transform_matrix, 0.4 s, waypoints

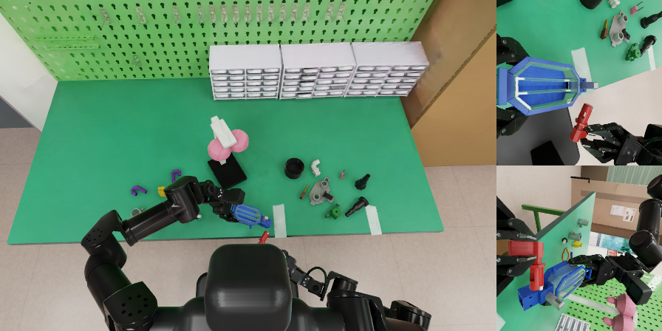R 249 -68 73, 58 81 -11, 81 -55 22, 20. L 391 36 109, -13 -56 -82, -97 23 0, 56. Camera 28 -7 1248, 45 0 -89, 0 -100 0
right matrix: -0.122 0.807 0.577 0.249 0.215 -0.546 0.809 -0.068 0.969 0.222 -0.107 0.073; gripper: 0.020
left matrix: -0.184 -0.974 -0.131 0.391 -0.797 0.226 -0.560 0.036 0.575 0.001 -0.818 0.109; gripper: 0.056

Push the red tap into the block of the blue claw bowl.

right matrix: -0.193 0.903 0.383 0.254 0.241 -0.335 0.911 -0.051 0.951 0.268 -0.153 0.066; gripper: 0.006
left matrix: -0.183 -0.974 -0.131 0.391 -0.797 0.226 -0.560 0.036 0.576 0.002 -0.818 0.109; gripper: 0.043
